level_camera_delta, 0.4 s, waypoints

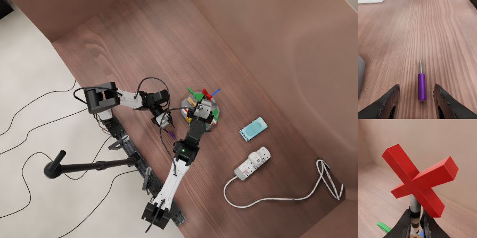R 107 1055 240, 31 26 92, 95 0 -32, 9. L -47 1348 150, 53 47 -71, -82 4 -58, 37. Camera 1406, 0 99 15, 100 0 0

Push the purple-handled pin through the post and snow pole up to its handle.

R500500500500500500491 L494511500500498505501
